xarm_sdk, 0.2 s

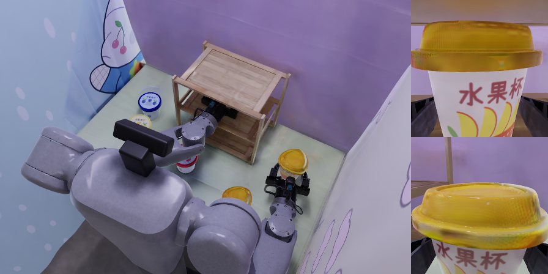R 440 -271 116, 99 11 -10, 11 -99 0, 74. L 593 24 188, 99 -11 -3, -11 -99 0, 74. Camera -184 -242 1107, 51 24 -83, 43 -90 0
right.set_servo_cartesian([439.6, -271.4, 115.5, -178.3, -84.0, 4.5])
right.set_gripper_position(759)
left.set_servo_cartesian([593.1, 23.9, 188.3, 179.3, -88.0, -5.6])
left.set_gripper_position(764)

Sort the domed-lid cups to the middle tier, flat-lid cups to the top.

right.set_servo_cartesian([423.7, -247.4, 135.7, -178.1, -84.1, 6.2])
right.set_gripper_position(697)
left.set_servo_cartesian([594.3, 26.5, 188.4, 179.1, -87.9, -5.0])
left.set_gripper_position(850)
